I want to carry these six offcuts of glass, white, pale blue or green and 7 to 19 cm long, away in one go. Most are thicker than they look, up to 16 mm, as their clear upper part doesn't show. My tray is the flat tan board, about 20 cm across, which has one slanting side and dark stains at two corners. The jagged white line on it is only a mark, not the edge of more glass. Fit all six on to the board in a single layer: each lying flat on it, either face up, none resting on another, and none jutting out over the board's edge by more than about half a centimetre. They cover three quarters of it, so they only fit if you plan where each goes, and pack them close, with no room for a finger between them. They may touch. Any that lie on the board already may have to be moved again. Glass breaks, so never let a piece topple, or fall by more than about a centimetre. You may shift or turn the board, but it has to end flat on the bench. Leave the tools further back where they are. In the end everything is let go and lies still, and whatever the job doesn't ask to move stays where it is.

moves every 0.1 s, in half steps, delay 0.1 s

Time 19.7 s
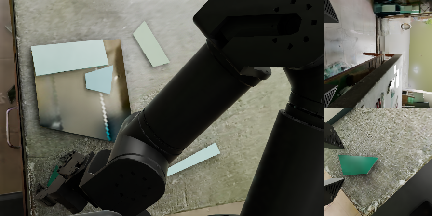C568 R512710255482598513438499421057e567581287 L426695349502530595600499499108e434687203

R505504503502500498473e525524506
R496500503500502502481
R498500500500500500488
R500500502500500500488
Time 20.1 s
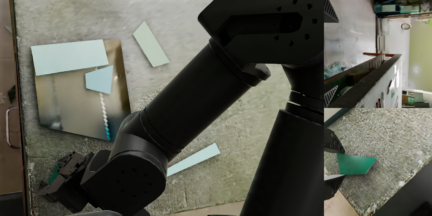C568 R512711255483598513439499421043e570584288 L426695349502530595600499499108e434687203

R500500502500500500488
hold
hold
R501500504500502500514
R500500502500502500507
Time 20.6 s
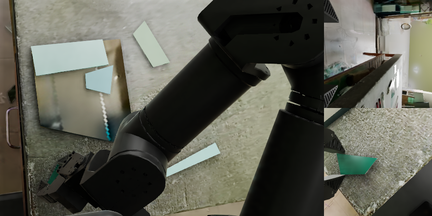C568 R512711255483598513438499421047e570584288 L426695349502530595600499499108e434687203

R502496502
R502492500e518506499
R500478498e524496496
R495466497
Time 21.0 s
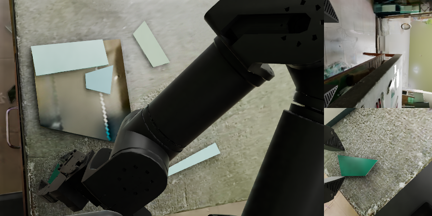C568 R513709255483598512438499422050e572583287 L426695349502530595600499499108e434687203

R496464501
R496466501
R498480498
R496492501
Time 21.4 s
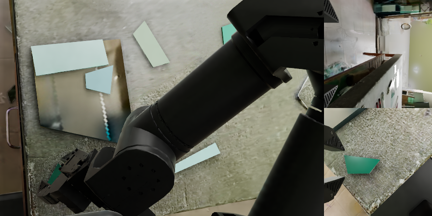C568 R513703255483598513438500422050e575580286 L426695349502530595600499499108e434687203

hold
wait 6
R505500495500500500506
R509500491500502500506
R521500482502506500505
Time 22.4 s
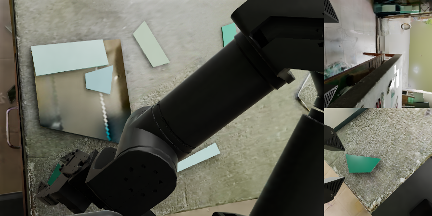C568 R513703254483598513437499422054e576580285 L426695349502530595600499499108e434687203

R528502475500508500500
R528504473498506498500
R514504488
R505502493e509512503
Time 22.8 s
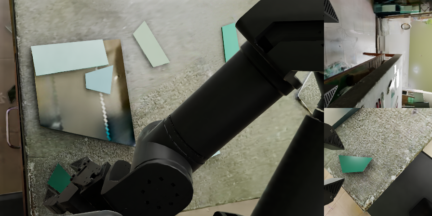C568 R517703251484598514434500425056e579581285 L426695349502530595600499499108e434687203

R504502497e508510501
hold
hold
hold
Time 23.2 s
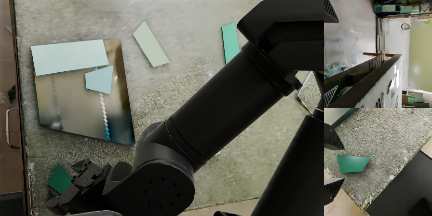C568 R517703251483598514434499425056e577580285 L426695349502530595600499499108e434687203

Re479480497
Re456460493
R504500501e447450488
R502500502e443448485
Re436446480
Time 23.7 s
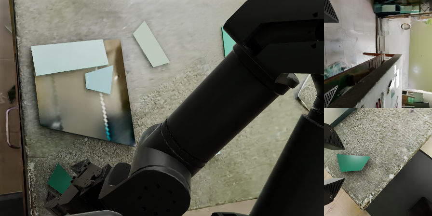C568 R517703250483598514434499425056e570574284 L426695349502530595600499499108e434687203

R503500504e431444475
R503500506e426444469
R503500506e422444466
R503500506e421448460
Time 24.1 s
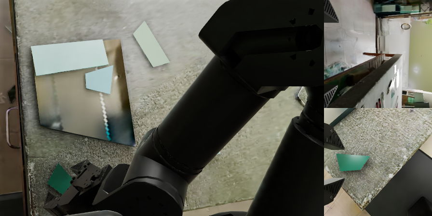C568 R517703250483598513434499425056e562568281 L426695349502530595600499499108e434687203

R503500506
R501500506
hold
hold
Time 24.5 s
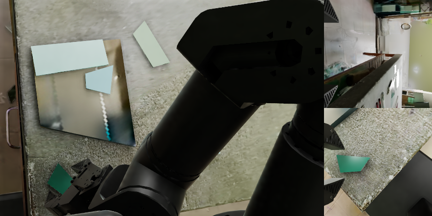C568 R517703251484598514434500425056e556564278 L426695349502530595600499499108e434687203

hold
hold
hold
hold
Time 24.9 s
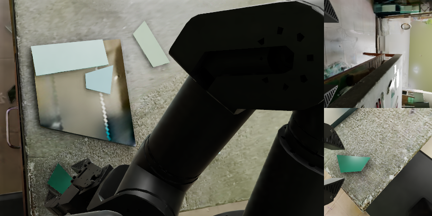C568 R517703251484598514434500425056e554563277 L426695349502530595600499499108e434687203

hold
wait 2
R502502500
R504506497
R503514495e527536528
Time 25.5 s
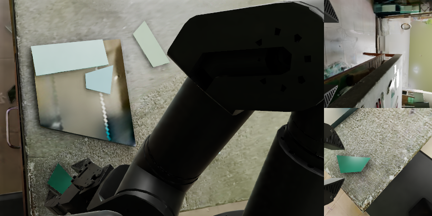C568 R517703251483598514434500425056e554565278 L426695349502530595600499499108e434687203

R505522493e537552539
R501532494
R501536496
R504530497e521550527
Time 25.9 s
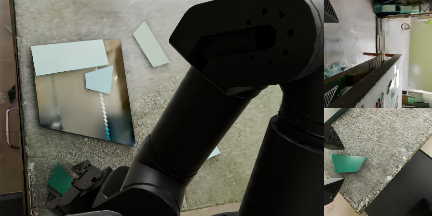C568 R517709250483598514434500425056e558573284 L426695349502530595600499499108e434687203

R504520497e540548524
R498510498496504501475
R496502499498502500475
R494500501500500502481e525516506
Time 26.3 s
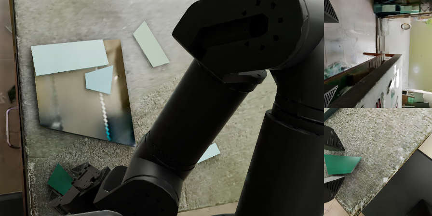C568 R518711250484598514434500425039e561579287 L426695349502530595600499499108e434687203

R496500501500500500492e525516506
R496500501498502500492
R496500501500500502492
hold
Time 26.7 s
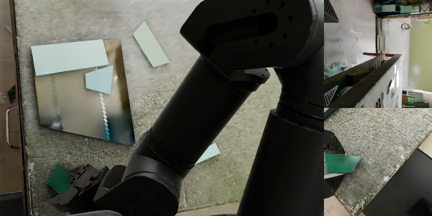C568 R517711250483598514434499425039e564581287 L426695349502530595600499499108e434687203

hold
hold
hold
hold
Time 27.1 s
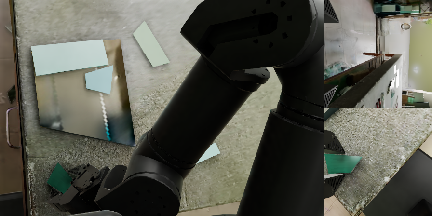C568 R518711250484598514434500425039e564580287 L426695349502530595600499499108e434687203

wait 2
R500492500
R500484500
R497470507e547488490
R495460509500498500490e558480485
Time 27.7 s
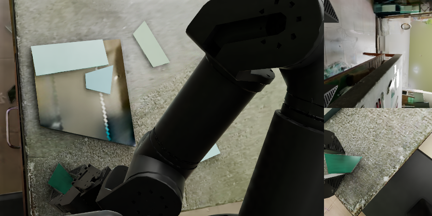C568 R519708250485598513435500424039e567578286 L426695349502530595600499499108e434687203

R487456534500488502490
R483456559503478504490
R478468603507468503490
R475482623504458501490
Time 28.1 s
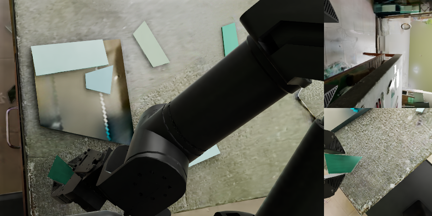C568 R517701258482598508448497415039e574570281 L426695349502530595600499499108e434687203

R478492627506458501490
R480498615506462501490e488500502
R488500577504476499490e495510509
R489502546502488500490
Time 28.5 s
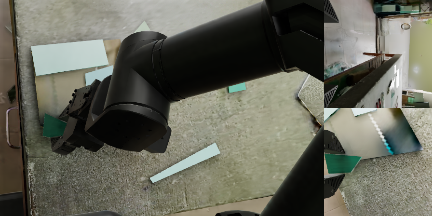C568 R514701280480598506473500404039e572566279 L426695349502530595600499499108e434687203

R493500519500494500490
R495500507
hold
hold
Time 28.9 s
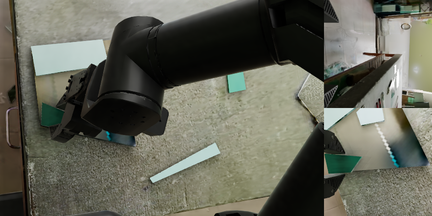C568 R513701282480598505475500403039e571567280 L426695349502530595600499499108e434687203

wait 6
R500504500
R502510500
R502518502
R504522501e508526515
R504524501e510528515
R500522498
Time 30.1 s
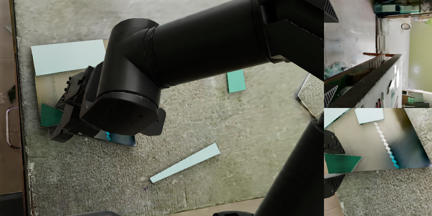C568 R513705282480598505475500403039e571571282 L426695349502530595600499499108e434687203

R502514500
R502510500
R504506501500500500514
R504502501500500500505
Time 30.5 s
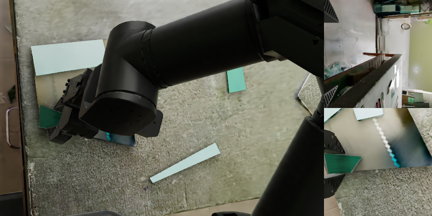C568 R512707282479598505476500403040e572573283 L426695349502530595600499499108e434687203

hold
Re511508502
Re511508502
hold
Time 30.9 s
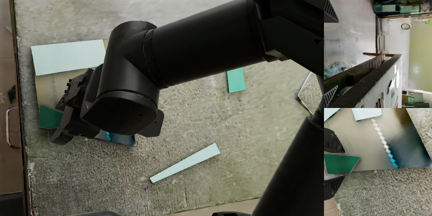C568 R513707282479598504475499403044e572573283 L426695349502530595600499499108e434687203

hold
hold
R500492502
R500484500
R505468505500502500500
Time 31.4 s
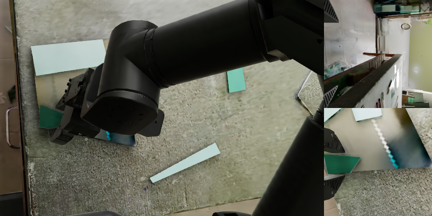C568 R513706282479598505475500403044e573572282 L426695349502530595600499499108e434687203

R512458510500504498500
R532454537499516494517
R552456558496524490517
R579470587496534486512
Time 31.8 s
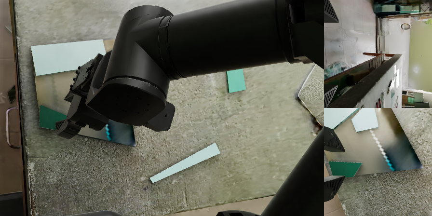C568 R521697290486599504463499407057e577567279 L426695349502530595600499499108e434687203

R595482600495540485505
R602492607494544485500
R602496607492544485500
R604510605489544483500
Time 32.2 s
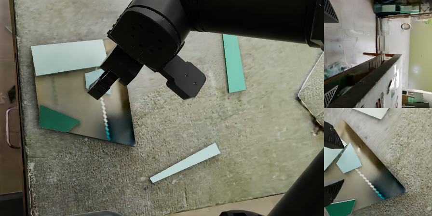C568 R539695309496600502440499420060e577568279 L426695349502530595600499499108e434687203

R604520603487542484500
R596534590488538486500
R586542581490534487500
R561538551491524491500
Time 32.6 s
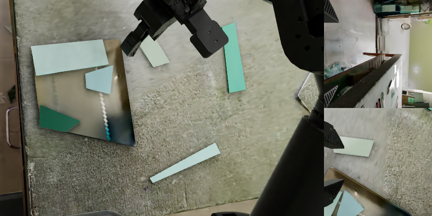C568 R557699328504600493420499440060e572577285 L426695349502530595600499499108e434687203

R540530532495514495500
R518518511498506498500
R508508501
hold
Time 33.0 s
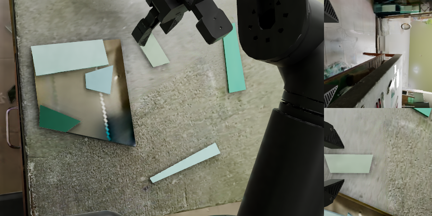C568 R562703333506599491417500445060e569585289 L426695349502530595600499499108e434687203

hold
R501502496
R502502498
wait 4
R502512498
R502524498
